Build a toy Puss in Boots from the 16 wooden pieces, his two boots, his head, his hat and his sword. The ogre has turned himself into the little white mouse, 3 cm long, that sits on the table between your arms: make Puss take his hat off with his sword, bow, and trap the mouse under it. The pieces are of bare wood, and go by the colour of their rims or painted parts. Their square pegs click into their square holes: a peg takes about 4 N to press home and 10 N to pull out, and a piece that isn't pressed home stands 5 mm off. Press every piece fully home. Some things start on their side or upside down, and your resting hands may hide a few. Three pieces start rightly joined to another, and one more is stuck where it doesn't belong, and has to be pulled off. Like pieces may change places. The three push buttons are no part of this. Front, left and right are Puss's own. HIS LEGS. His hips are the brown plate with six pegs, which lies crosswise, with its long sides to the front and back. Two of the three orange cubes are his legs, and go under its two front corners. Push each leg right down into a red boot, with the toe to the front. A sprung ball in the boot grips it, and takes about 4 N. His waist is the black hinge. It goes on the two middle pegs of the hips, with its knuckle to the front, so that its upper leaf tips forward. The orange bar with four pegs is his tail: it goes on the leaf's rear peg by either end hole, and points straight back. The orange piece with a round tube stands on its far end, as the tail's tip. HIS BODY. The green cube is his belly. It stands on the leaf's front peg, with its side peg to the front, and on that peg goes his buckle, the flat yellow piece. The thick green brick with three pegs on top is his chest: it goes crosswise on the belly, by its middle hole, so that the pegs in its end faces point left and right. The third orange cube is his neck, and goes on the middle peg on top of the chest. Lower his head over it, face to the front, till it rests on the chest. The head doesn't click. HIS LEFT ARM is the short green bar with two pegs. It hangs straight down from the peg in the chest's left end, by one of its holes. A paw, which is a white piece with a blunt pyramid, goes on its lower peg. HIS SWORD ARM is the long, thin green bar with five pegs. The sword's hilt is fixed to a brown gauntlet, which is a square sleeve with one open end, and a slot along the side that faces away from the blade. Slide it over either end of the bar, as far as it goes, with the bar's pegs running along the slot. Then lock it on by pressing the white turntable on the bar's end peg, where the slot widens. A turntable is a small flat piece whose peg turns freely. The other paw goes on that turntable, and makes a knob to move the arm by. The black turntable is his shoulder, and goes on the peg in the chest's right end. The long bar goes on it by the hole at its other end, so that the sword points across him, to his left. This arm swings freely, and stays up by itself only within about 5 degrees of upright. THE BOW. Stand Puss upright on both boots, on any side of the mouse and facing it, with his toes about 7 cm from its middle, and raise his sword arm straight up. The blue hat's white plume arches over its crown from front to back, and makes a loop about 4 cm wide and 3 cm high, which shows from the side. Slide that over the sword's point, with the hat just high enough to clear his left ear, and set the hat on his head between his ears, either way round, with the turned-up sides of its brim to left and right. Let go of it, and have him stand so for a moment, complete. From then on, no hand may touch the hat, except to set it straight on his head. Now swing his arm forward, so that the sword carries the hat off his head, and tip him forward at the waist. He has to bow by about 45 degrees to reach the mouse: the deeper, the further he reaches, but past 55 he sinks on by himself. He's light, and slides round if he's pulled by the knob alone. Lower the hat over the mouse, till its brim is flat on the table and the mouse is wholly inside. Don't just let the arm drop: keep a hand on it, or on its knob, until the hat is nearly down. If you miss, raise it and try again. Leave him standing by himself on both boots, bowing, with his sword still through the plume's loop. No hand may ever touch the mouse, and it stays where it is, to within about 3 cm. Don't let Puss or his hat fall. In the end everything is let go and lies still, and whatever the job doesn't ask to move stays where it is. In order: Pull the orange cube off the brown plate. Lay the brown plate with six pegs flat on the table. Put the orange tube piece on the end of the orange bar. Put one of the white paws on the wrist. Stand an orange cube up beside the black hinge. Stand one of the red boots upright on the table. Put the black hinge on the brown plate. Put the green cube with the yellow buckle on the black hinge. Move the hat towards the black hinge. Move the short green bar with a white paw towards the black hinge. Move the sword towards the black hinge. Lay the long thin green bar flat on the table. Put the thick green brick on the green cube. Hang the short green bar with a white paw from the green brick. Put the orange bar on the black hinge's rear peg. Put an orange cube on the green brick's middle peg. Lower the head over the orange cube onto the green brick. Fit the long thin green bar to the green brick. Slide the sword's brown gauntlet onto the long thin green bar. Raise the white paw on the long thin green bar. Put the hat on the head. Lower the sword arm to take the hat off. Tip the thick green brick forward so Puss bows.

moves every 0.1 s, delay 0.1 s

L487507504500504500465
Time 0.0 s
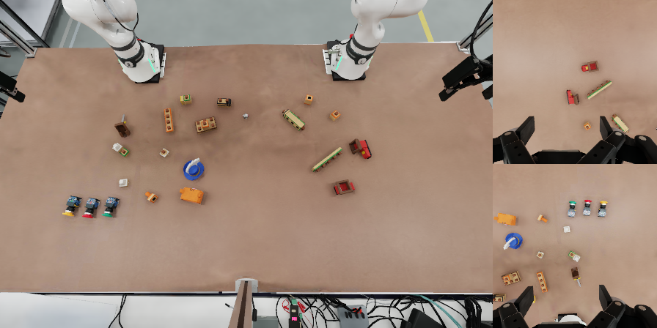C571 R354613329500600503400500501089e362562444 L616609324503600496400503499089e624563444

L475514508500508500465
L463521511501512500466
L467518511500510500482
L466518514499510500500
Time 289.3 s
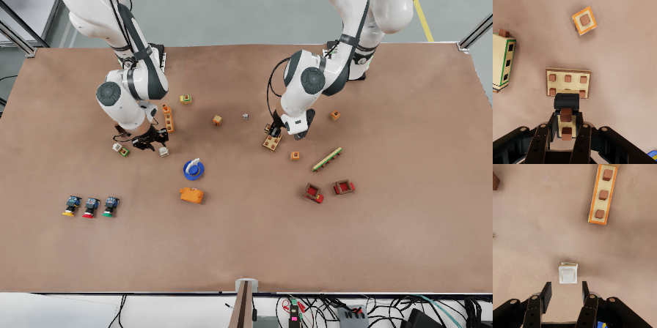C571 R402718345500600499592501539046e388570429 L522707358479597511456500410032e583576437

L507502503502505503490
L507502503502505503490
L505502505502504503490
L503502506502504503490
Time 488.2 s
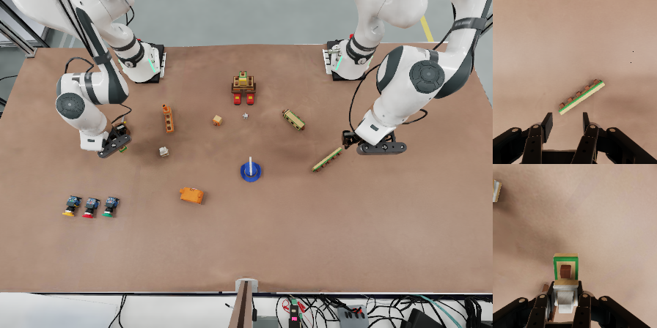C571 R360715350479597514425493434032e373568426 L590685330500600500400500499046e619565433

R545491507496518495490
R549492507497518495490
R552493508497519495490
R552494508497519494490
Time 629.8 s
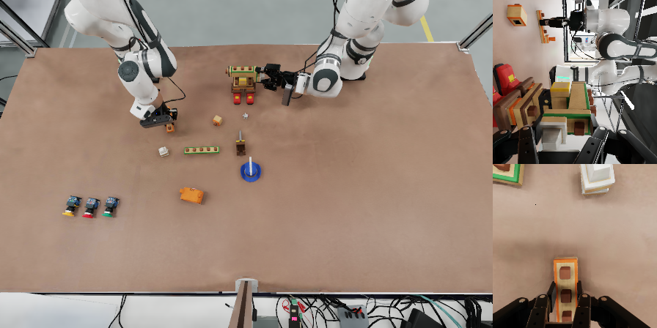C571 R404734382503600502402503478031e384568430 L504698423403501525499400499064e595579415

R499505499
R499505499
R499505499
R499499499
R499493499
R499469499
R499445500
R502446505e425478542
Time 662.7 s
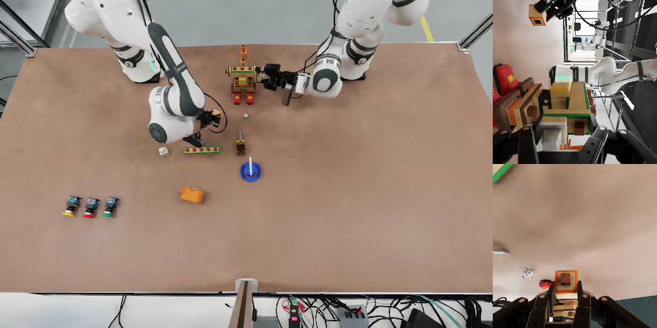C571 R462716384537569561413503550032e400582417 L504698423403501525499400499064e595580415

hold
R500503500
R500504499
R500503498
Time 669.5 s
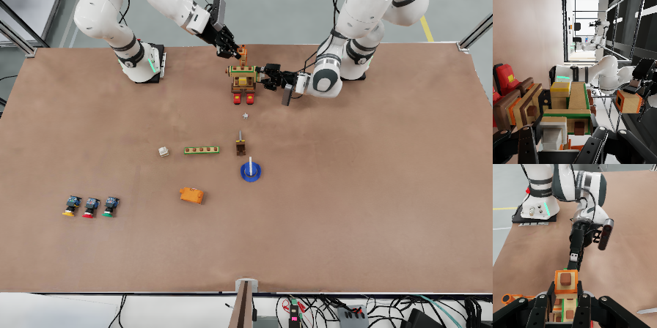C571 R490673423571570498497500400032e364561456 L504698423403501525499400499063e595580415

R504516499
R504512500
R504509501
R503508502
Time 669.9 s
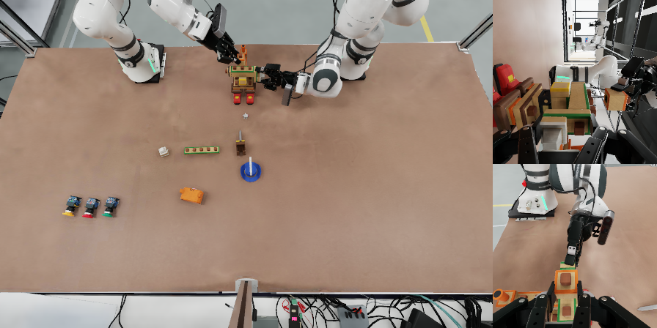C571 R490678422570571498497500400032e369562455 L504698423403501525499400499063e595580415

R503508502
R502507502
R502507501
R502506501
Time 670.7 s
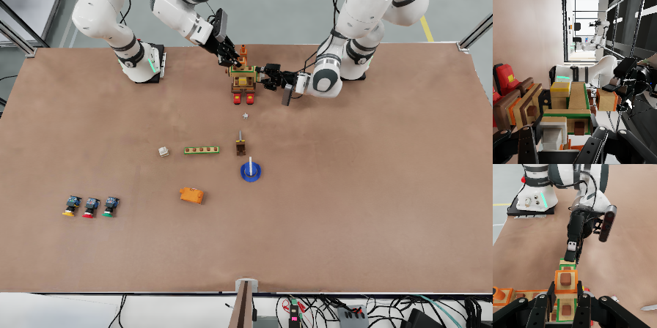C571 R490681423570571498497500400032e372562454 L504698423403501525499400499063e595580415

R501500502
R501500501
hold
hold
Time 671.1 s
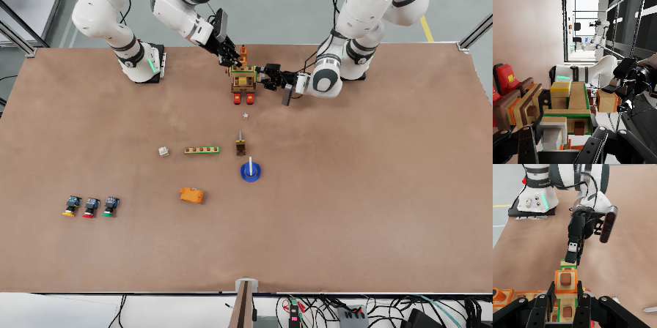C571 R491681423571570499497501400032e372562454 L504698423403501525499400499063e595580415

hold
hold
R500503500
R500506500
R500506500
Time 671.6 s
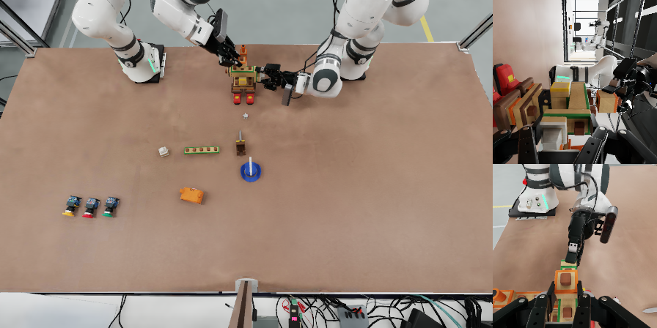C571 R491682423571570499497501400032e373562454 L504698423403501525499400499063e595580415

R500505500
R501503500
hold
hold
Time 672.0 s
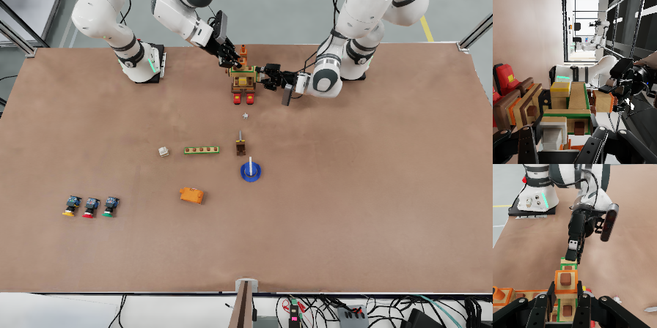C571 R491683423571570499497501400032e373562454 L504698423403501525499400499063e595580415

hold
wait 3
R500502499
R500502499
R500503500
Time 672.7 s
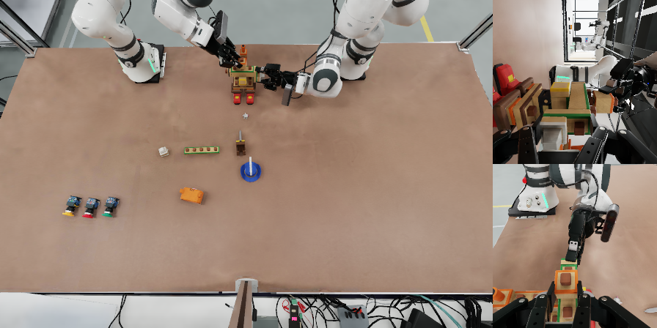C571 R491683423571570499497501400032e374562454 L504698423403501525499400499063e595580415

R500503500
R500503500
R500503500
R500503500
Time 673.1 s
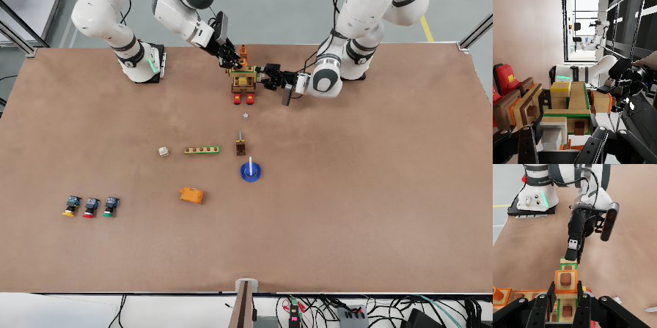C571 R491684423571570498497501400032e374562454 L504698423403501525499400499063e595580415

R500503500
hold
hold
hold
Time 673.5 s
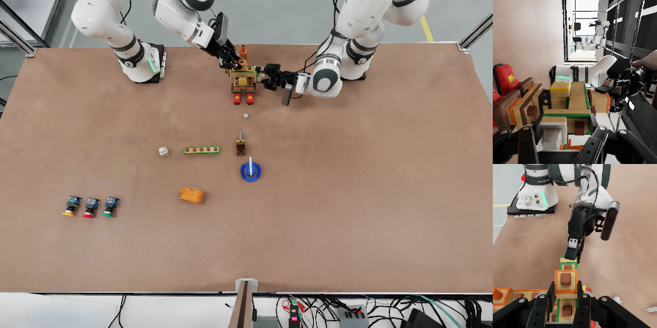C571 R491685423571570498497501400032e375562453 L504698423403501525499400499063e595580415

hold
R500502500
R500504500
R499506500
R498508500
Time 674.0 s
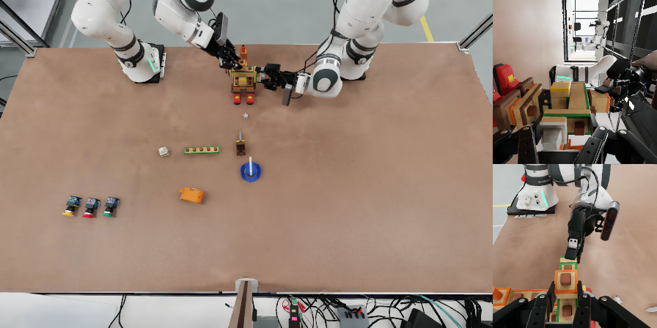C571 R491685423571570498497501400032e375562453 L504698423403501525499400499063e595580415

R498511500
R497513500
R497513500
R497511500
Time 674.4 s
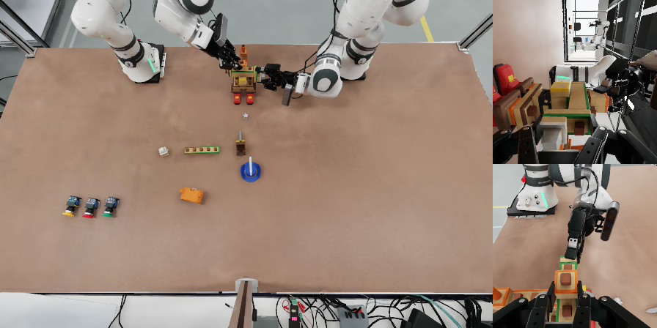C571 R491686423572569498497500400032e376563453 L504698423403501525499400499063e595579415

R497510500
R496509500
R496509500
R496509500
R497505500
R499501500
R499497500
R499493500
R499493500
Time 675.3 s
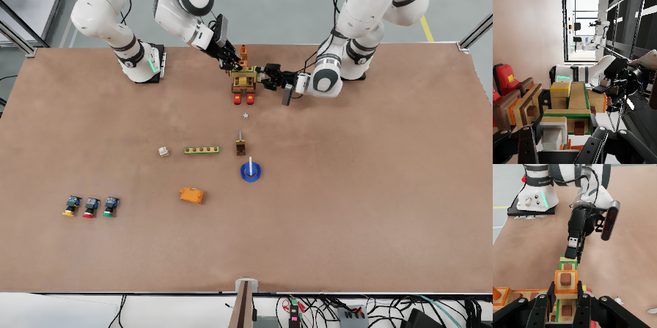C571 R491686423572569499498501400032e376563453 L504698423403501525499400499063e595579415

R499493500
R499494500
R499495500
R499495500
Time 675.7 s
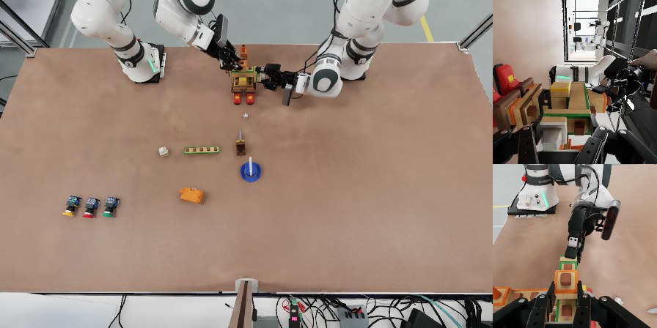C571 R491686423572570499498501400032e376563453 L504698423403501525499400499063e595579415

R499495500
R499495500
R499495500
R499495500
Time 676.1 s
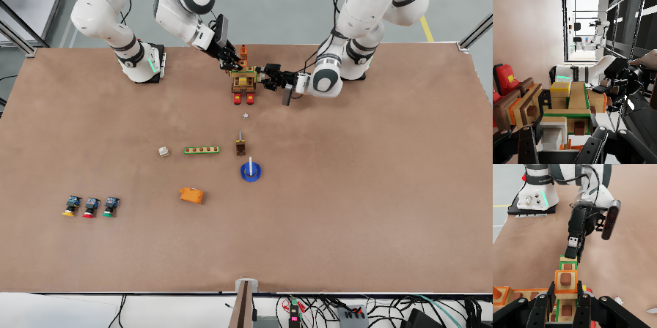C571 R491686423571570499498501400032e376563453 L504698423403501525499400499063e595579415

R499495500
R499495500
R499495500
R499495500
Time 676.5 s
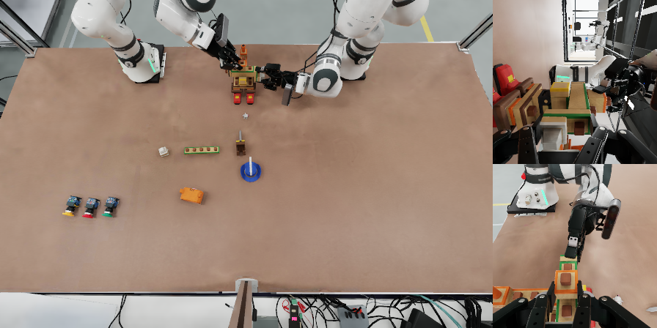C571 R491686423570571499498501400032e376563453 L504698423403501525499400499063e595579415

R500496499
R500496499
R500496499
R500496499
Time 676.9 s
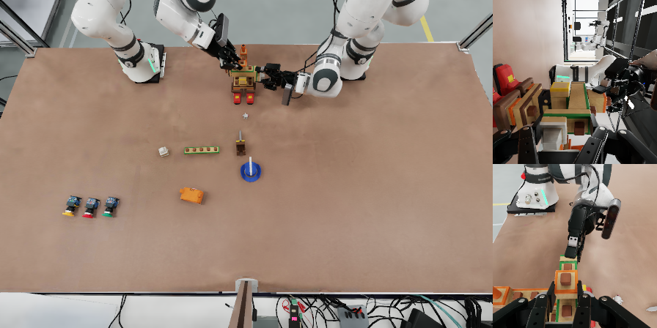C571 R491686423570571499497501400032e376563453 L504698423403501525499400499063e595579415

R500498500
R500501500
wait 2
R500501500500500500514
R500501500500500500514
R500501500500500500514
R500501500500500500508
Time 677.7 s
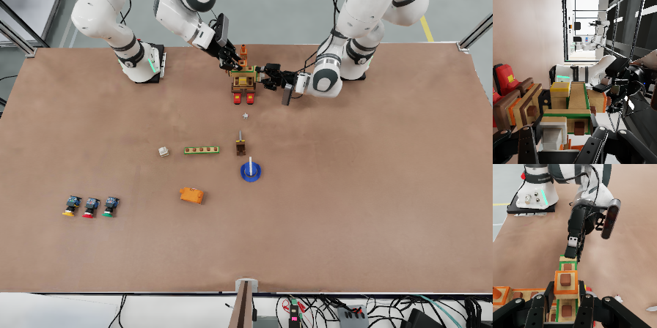C571 R491685423571571499497501400046e376563453 L504698423403501525499400499063e595579415

R500502501
R499504502
R499504502
R499504502
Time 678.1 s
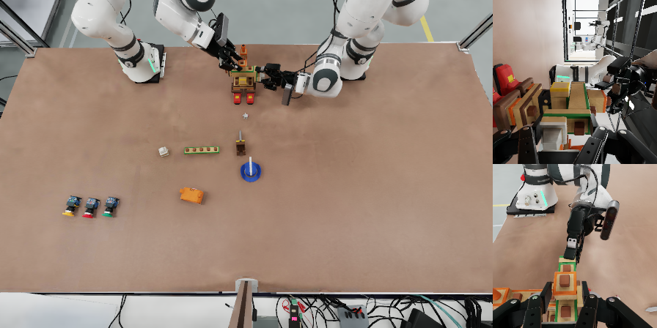C571 R491685423571570498497501400046e376563453 L504698423403501525499400499063e595579415

R500504502
R500504502
R500504502
R495500502
R491495502
R478481502
R466467502
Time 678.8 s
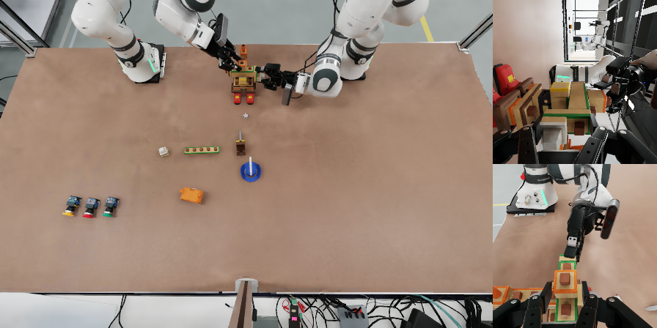C571 R490686423570571499497500400046e373562454 L504698423403501525499400499063e595579415

R470466503
R477470506
R485480506501500497500
R490491503
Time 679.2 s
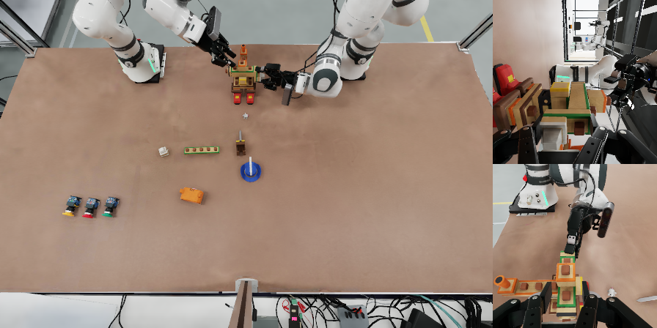C571 R484678423571571498497500400046e364561456 L504698423403501525499400499063e595579415

R494497501
R497499501
R499498502
R500496503
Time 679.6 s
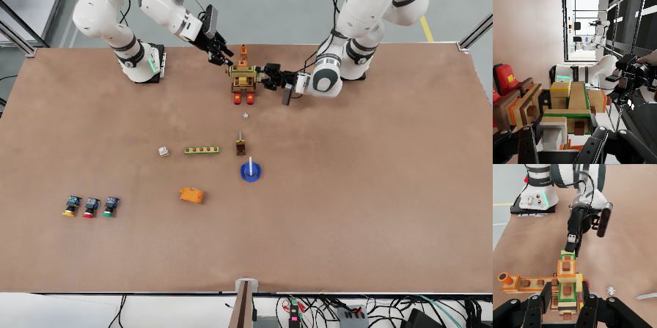C571 R482678423570571498497500400046e361561456 L504698423403501525499400499063e595579415

R500496502
R500496501
R499497501
hold
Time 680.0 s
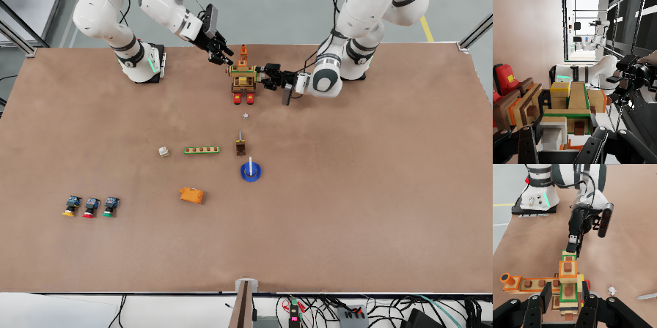C571 R482677423570571499497501400046e361561456 L504698423403501525499400499063e595579415

hold
hold
hold
hold
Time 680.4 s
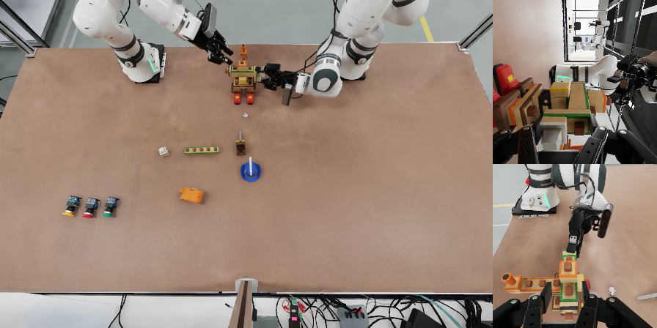C571 R482677424571571499497501400046e360561456 L504698423403501525499400499063e595579415

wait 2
R496499496505506502526
R492496492511512504526
R488496486515516505524
R484495481516519505512
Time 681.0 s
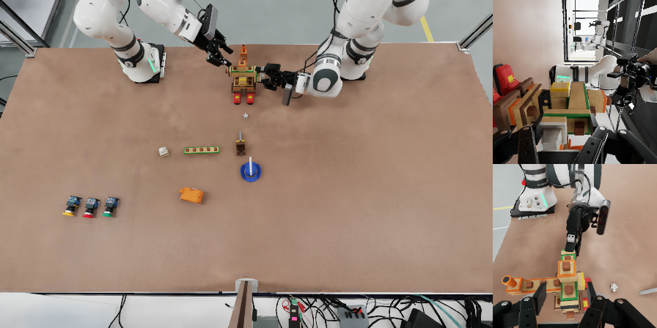C571 R481677422568573500489510401072e358562456 L504698423403501525499400499063e595579415

R482496475516521505500
R481498471516521505500
R482500468516521505500
R482501464516521505500
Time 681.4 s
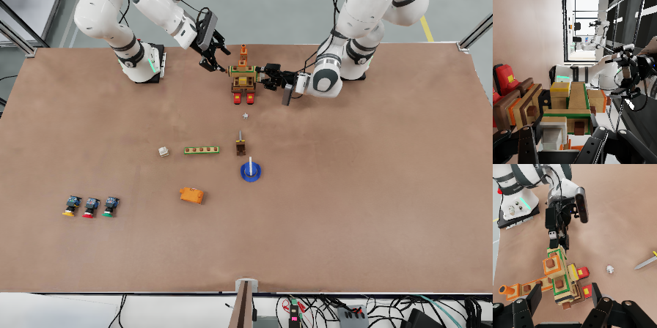C571 R477677415563578499468526409072e355562455 L504698423403501525499400499063e595579415

R483503460515521505500
R485503459515521505500
R487504459514522506500
R489504459514522506500
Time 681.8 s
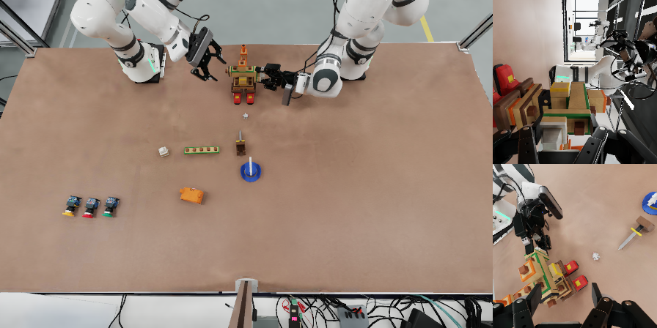C571 R470678404558581499447537424072e354562457 L504698423403501525499400499063e595579415

R492504457514522506500
R494506455514522506500
R496509452514523506500
R497512450513523507500
